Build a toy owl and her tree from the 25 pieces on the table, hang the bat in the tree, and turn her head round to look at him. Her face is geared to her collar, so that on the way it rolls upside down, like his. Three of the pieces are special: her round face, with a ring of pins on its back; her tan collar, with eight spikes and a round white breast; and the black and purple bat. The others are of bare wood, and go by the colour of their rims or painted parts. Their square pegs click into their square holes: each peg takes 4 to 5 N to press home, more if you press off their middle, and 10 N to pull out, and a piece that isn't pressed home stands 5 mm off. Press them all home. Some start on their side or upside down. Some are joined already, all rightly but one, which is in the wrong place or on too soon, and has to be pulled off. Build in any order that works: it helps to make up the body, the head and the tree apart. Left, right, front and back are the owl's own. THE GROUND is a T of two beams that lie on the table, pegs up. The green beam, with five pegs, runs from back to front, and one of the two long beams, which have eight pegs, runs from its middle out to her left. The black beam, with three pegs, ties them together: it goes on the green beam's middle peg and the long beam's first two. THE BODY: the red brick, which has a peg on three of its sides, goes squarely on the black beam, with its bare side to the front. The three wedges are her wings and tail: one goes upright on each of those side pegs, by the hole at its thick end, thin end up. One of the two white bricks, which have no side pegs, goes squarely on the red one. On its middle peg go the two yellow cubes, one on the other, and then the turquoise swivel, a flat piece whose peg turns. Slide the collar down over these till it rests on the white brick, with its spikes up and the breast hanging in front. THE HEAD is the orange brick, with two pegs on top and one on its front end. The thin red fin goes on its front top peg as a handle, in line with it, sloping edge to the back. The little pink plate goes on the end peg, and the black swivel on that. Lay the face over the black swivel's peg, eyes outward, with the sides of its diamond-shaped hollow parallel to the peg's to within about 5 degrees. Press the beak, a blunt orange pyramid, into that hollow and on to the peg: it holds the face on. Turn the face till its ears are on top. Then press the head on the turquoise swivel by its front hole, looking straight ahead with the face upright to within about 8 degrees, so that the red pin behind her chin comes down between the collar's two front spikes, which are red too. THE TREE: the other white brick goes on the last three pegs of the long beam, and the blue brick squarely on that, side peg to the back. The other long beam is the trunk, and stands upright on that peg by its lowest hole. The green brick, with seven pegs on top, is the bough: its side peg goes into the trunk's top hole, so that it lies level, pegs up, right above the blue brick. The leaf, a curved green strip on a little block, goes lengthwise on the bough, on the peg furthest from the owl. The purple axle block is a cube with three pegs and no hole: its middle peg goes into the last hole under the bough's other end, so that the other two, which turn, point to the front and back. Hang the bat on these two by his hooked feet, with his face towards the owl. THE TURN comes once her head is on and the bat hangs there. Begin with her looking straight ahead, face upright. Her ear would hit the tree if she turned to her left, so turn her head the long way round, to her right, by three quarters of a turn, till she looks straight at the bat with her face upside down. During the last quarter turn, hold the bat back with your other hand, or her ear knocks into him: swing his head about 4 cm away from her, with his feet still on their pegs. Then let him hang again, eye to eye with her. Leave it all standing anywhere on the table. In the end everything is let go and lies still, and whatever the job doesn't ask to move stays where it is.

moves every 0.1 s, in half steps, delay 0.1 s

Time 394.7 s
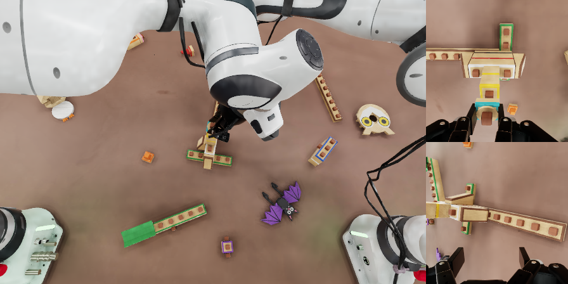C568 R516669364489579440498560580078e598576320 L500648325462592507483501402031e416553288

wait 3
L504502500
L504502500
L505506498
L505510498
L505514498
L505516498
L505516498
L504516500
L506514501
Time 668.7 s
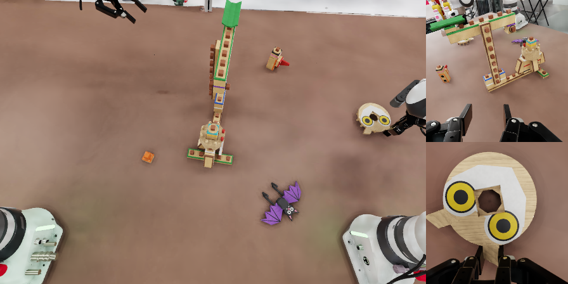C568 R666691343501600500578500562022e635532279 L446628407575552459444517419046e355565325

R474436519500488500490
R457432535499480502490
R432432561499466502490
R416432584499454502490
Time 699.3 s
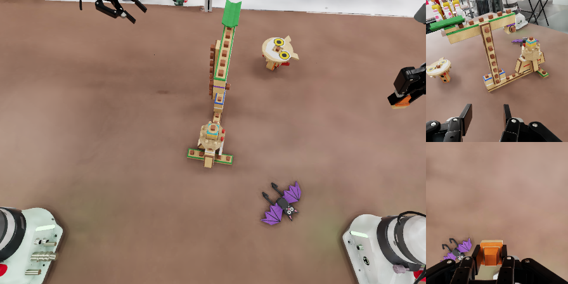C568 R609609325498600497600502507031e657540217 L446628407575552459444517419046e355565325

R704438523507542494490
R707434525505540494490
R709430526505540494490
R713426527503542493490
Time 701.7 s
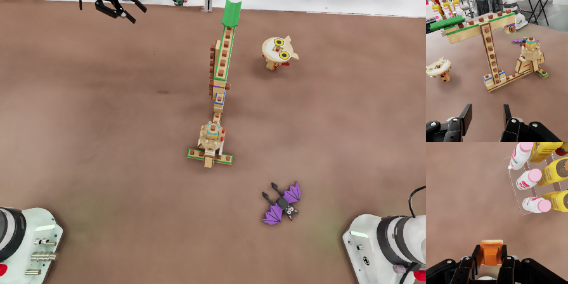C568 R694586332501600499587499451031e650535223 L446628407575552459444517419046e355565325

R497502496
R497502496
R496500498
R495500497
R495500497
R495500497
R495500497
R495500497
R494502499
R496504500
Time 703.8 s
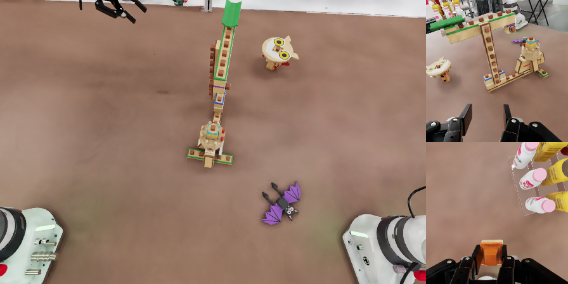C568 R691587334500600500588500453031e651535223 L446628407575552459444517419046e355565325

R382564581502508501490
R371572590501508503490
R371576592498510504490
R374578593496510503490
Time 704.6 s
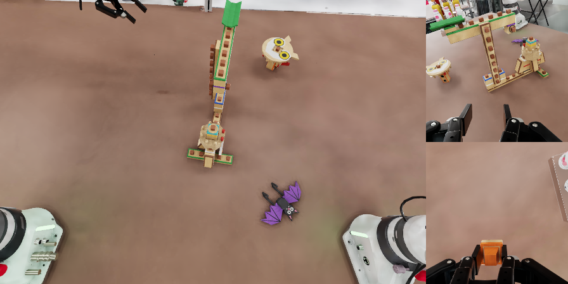C568 R654606357501600502588500453031e647531235 L446628407575552459444517419046e355565325

R381582599495512502490
R382582599495512502490
R383580602495512502490
R385578607496512500490
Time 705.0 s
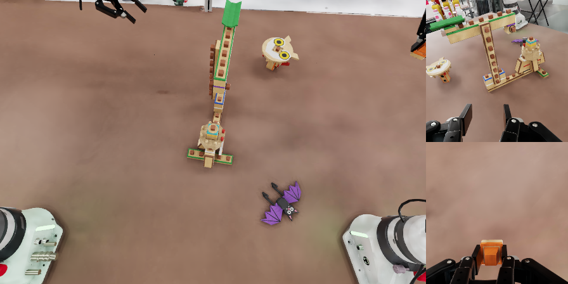C568 R634617368500600502588501452031e640528249 L446628407575552459444517419046e355565325

R386578610496512500490
R387580613496512498490
R386582614496512498490
R386584616496512498490
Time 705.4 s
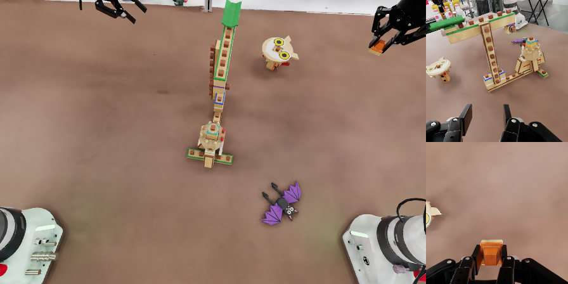C568 R615626380499600502588502452031e630528263 L446628407575552459444517419046e355565325

R386586616496512500490
R386588619496512500490
R386590619496512498490
R386592621496512498490
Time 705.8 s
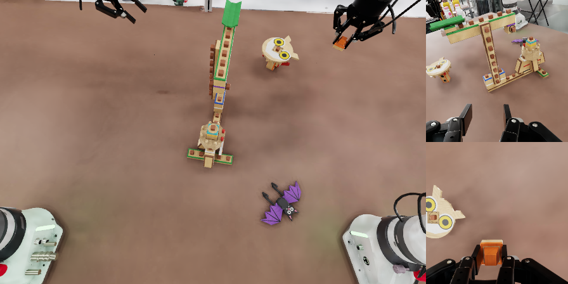C568 R597636393499600501587501451031e617533279 L446628407575552459444517419046e355565325

R384594620496512498490
R384596620496510498490
R387598617496510500490
R403600602496510500490
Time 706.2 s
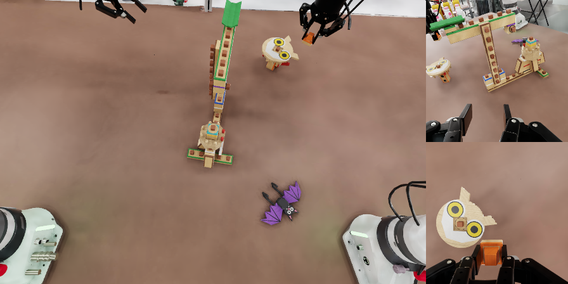C568 R578645406500600502586501450031e604543292 L446628407575552459444517419046e355565325

R418602590494510499490
R448596568493510501490
R471590553493510501490
R491574538494510504490
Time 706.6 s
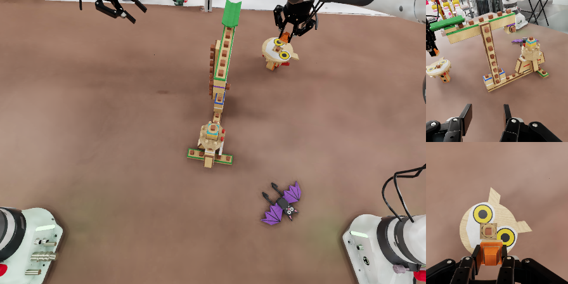C568 R564656416501600502586500449031e595554303 L446628407575552459444517419046e355565325

R505560527494510504490
R509546519494510504490
R508540515496508505490
R507536514495508506490
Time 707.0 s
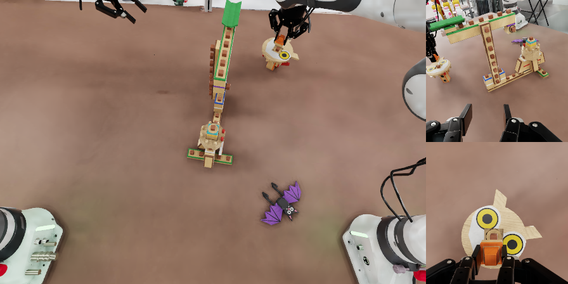C568 R563660418502600502586499449031e593559306 L446628407575552459444517419046e355565325

R507536512495508506490
R509536513496508505490
R509536513496508505490
R509536513496508505490
R508534515496506505490
R505526513
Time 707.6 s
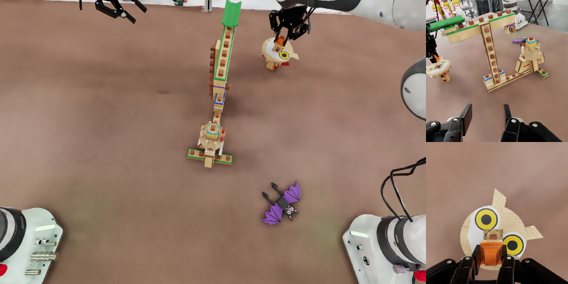C568 R564663418500600501585500447031e594560307 L446628407575552459444517419046e355565325

R500514509
R496502503
R495494497
R495490496
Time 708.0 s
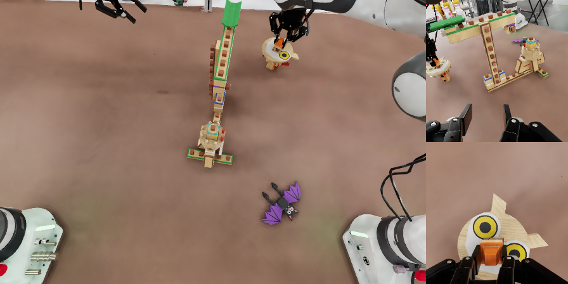C568 R564666421499600500584500445031e594563310 L446628407575552459444517419046e355565325

R501492494
R503494493
R504496491
R503496493
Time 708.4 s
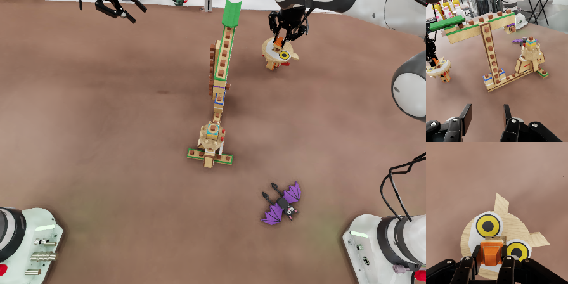C568 R564666421499600500584501446031e594563310 L446628407575552459444517419046e355565325

R503496493
R503496495
R504496495
R504498495
R504500495
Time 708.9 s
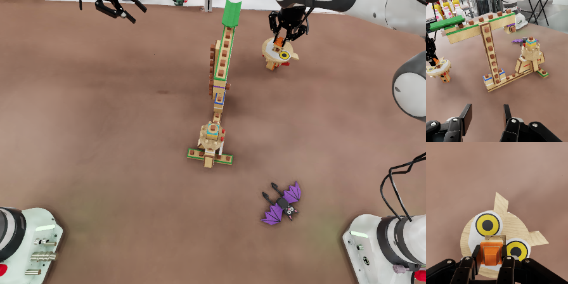C568 R564665420499600500584501446031e594563309 L446628407575552459444517419046e355565325

R504502495
R504502495
hold
hold
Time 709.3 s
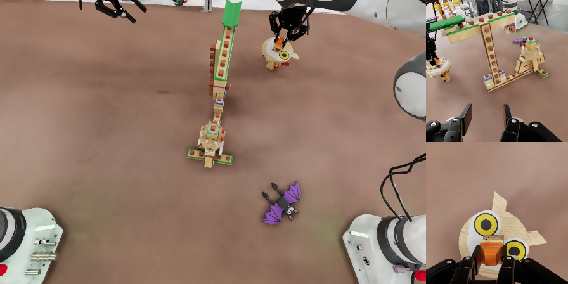C568 R564665420499600499584500446031e594562309 L446628407575552459444517419046e355565325

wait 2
R498500504
R498502504
R498504504
R498508504
R498512504
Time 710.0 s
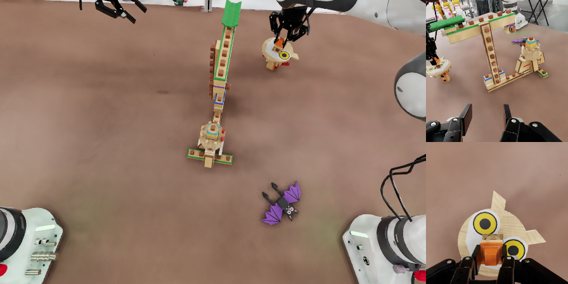C568 R564665419499600499584500446031e594562309 L446628407575552459444517419046e355565325

R498516504
R498516504
R497514505
R497512505
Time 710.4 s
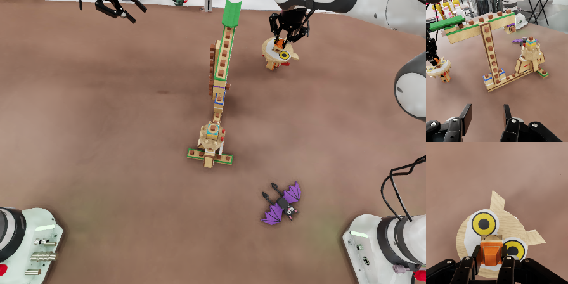C568 R564666419500600499584500446031e594562309 L446628407575552459444517419046e355565325

R497510507
R495508506
R495508506
R495508506
R495508506
R497508505
R497508505
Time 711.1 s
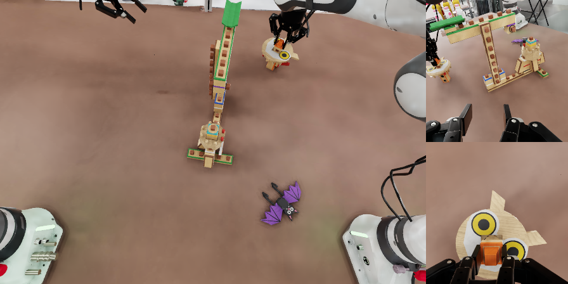C568 R564667419500600500584500446031e593562309 L446628407575552459444517419046e355565325

R497504505
R497502505
R497498505
R497496505
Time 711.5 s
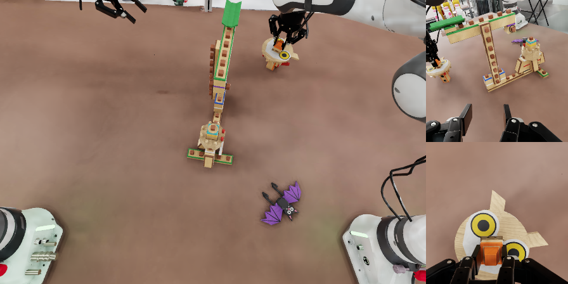C568 R564668419500600500584500446031e593563309 L446628407575552459444517419046e355565325

R498496504
R498498504
hold
hold
hold
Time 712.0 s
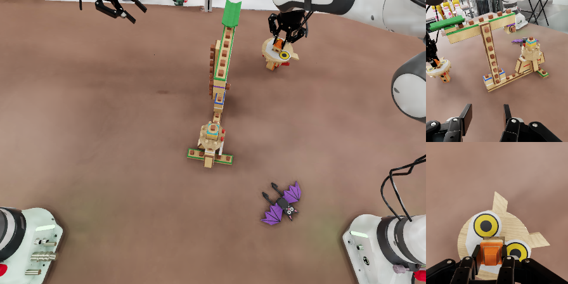C568 R564667420499600500584501446031e593563309 L446628407575552459444517419046e355565325

hold
hold
R502498496
R500498496
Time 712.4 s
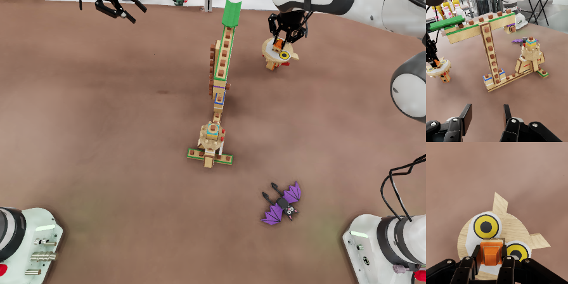C568 R564668420499600500584501446031e593563310 L446628407575552459444517419046e355565325

R500498496
hold
hold
hold
R502500496
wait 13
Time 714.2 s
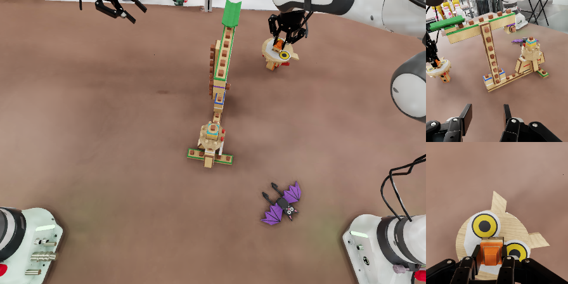C568 R564668420499600499584500446031e593563310 L446628407575552459444517419046e355565325

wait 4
R498502504
R498504504
R498506504
R498508504
R498510504
R498512504
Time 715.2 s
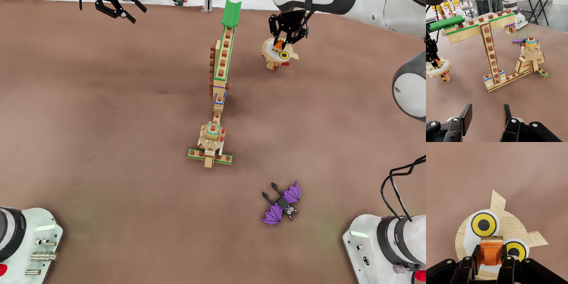C568 R564668419499600499584500446031e593563309 L446628407575552459444517419046e355565325

R499512506
R499514506
R500514504
R500514504
R500514504
R500514504
R500514504
R500514504
R501514503
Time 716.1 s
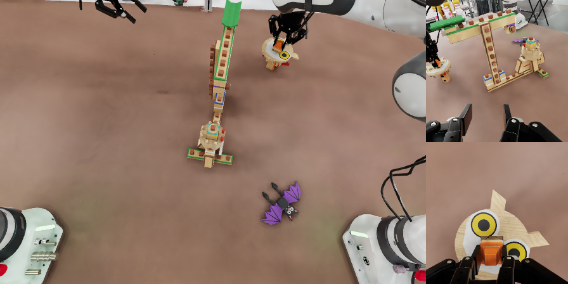C568 R564668419499600500584501446031e593563309 L446628407575552459444517419046e355565325

R501514503
R499514502
R500508504501500498490
R501502507
R502502510
R502502510
R501500512
R501498512
R504498511
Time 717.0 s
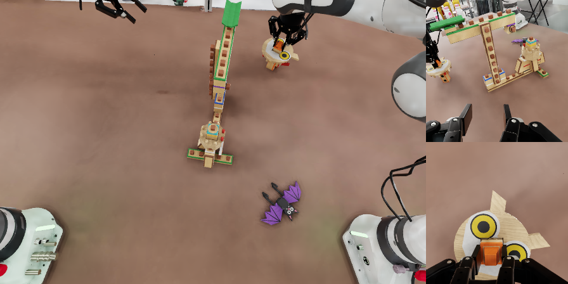C568 R564669419499600500584500446031e593563309 L446628407575552459444517419046e355565325

R505498509502502496490
R507498508
R509500504
R506500501499500497490
R503500499497496496490
R499498497
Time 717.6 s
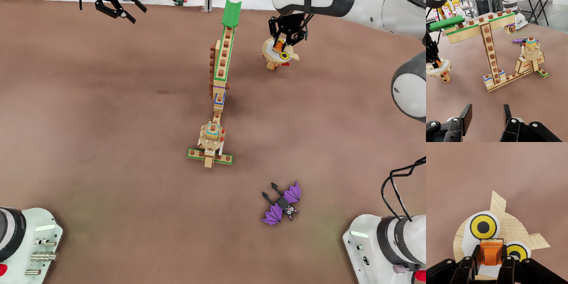C568 R565670419499600500584500446031e593563309 L446628407575552459444517419046e355565325

R498498495
R494498495496500498490
R493498497498504499490
R494498499
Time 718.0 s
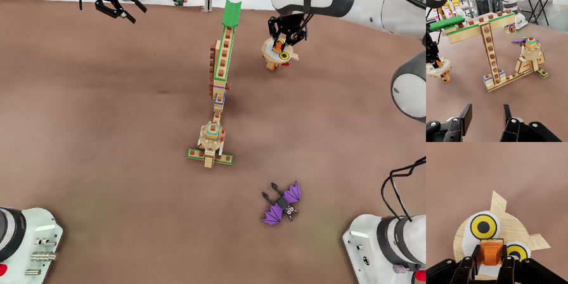C568 R564670419499600500585500447031e593563309 L446628407575552459444517419046e355565325

R493498501
R496498505501502498490
R497498507501500498490
R499500506
R504500506
R503502504499502497490
R504502502
R504502502
R504502502
R504502502
R504502502
R504502502
R504502502
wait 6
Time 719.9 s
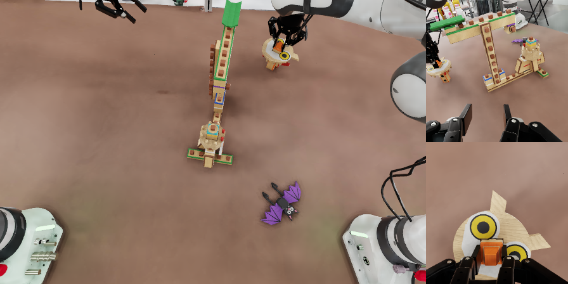C568 R564670419500600500584500446031e593563309 L446628407575552459444517419046e355565325

hold
hold
hold
hold
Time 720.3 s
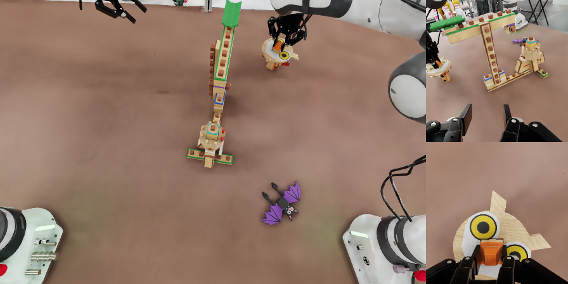C568 R564670419500600499584500446031e593564310 L446628407575552459444517419046e355565325

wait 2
R501506498
R503512495
R503518495
R502524492497500501490
R502526492
R502528492
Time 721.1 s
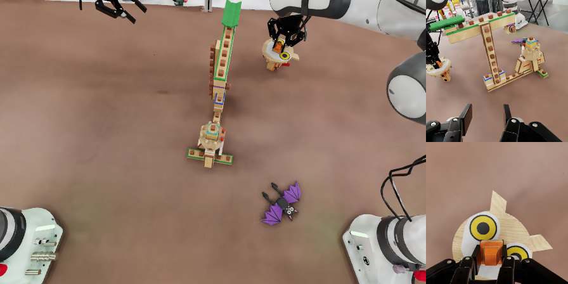C568 R565671419501600499584499446031e593564310 L446628407575552459444517419046e355565325

R502534490
R502538490497500501490
R503542488
R503548488
R504550486496500500490
R504554486
R504556486
R504558486
R504558486
R504558486
R504558486
R504558486
R504558486
R504558486
R504558486
R506558487
R502540490
R501522494498500499490
R499512497
R499500502500500500490
R499496502
R499492502
R499480502
R499468502
R503450499502498501490
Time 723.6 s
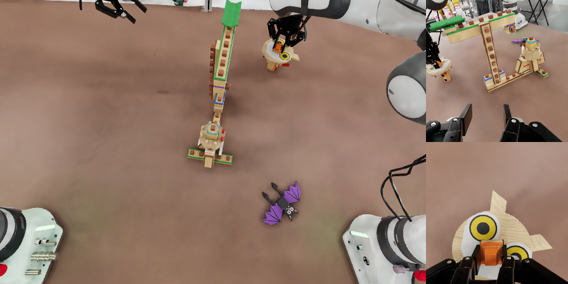C568 R565671419501600498584498446031e593564310 L446628407575552459444517419046e355565325

R506434496504496502490
R521416479505488504490
R534404461504480506490
R558394428505466509490
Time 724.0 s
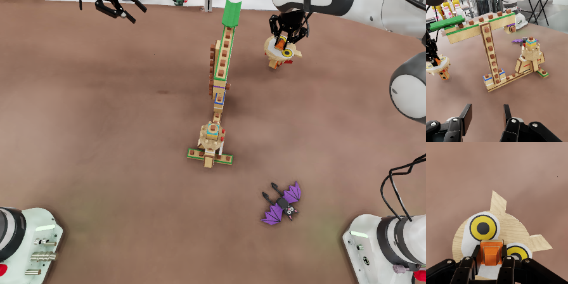C568 R566666419503600499585497447031e594562308 L446628407575552459444517419046e355565325

R577392402506454511490
R574392380508444515490
R561396365512436517490
R524404354514424518490
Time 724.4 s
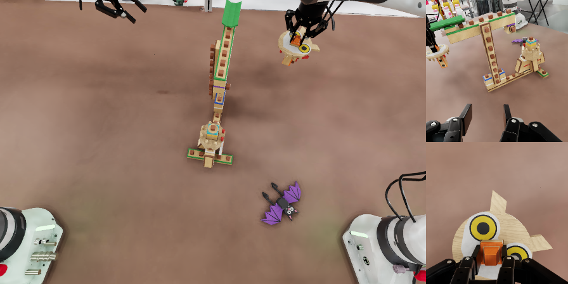C568 R576653411501600501594499465031e600549299 L446628407575552459444517419046e355565325

R493412351518416517490
R456418349521408517490
R435422352525404516490
R425422354528402515490
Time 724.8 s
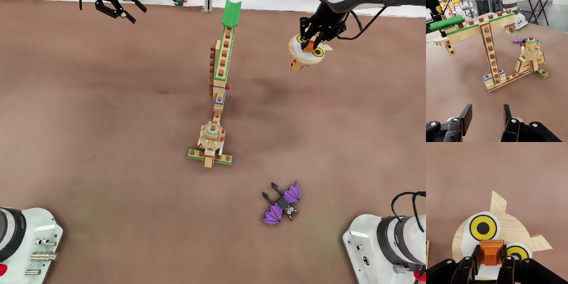C568 R577643393494600505600506503031e611535282 L446628407575552459444517419046e355565325

R426422357529402514490
R429422360532402511490 L505496489500502500507
R432420362535402510490 L510494478499502502507
R433420365538402509490 L524486449496506503506
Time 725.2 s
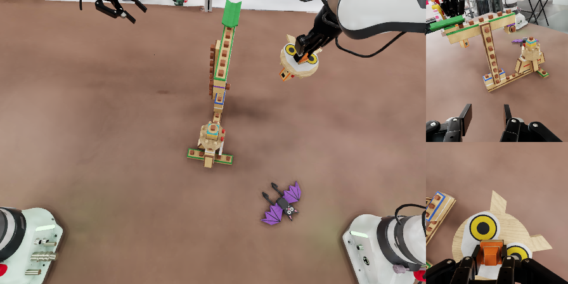C568 R565634375486599510587507549031e621528265 L446628407575552459443517419050e355565324

R434420363539402507490 L535480421493508506500
R436420364541404506490 L547472385490510511500
R435420366544404505490 L553466359489510515500
R437420366545406503490 L554462344488510516500
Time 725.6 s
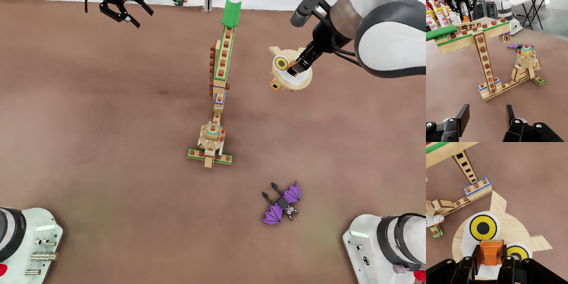C568 R554625357479596516555498584031e633527252 L453625398572551454439515422053e356562322

R436420368547406502490 L550464338487510518500
R435420370547408502490 L547468339489508519500
R434422372548408501490 L544470342489508519500
R424430380547416500490 L545472344489506519500
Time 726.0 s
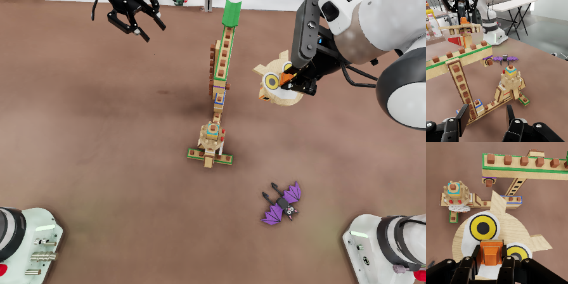C568 R543616340472593523513480597031e645529242 L464618376566551444432507427053e360552314

R413436388547422500490 L546472345489506519500
R393450403542434500490 L546472347490506517500
R378460416538442500490 L545472349490506517500
R363470429533450500490 L545474353491506518500
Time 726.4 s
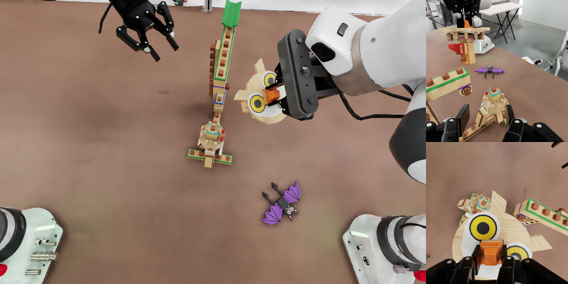C568 R529609324465589528478462590031e650531239 L474612354559551437427499431053e364543305

R351476441529454498490 L544474355491506518500
R353478455526460497490 L541484371492506516500
R357480466524464496490 L538492383495504515500
R384480479519472498490 L527504411497502512500
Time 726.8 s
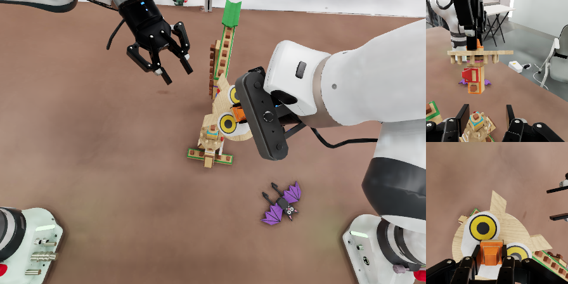C568 R511607313461586532460453578031e644529242 L482608334552550431424492436053e368538297

R409480486515478501490 L520512434498500510500
R443478493512484503490 L512516461501496507500
R466474497509488504490 L508516477502494505500
R481474498506492505490 L504512486502494505500
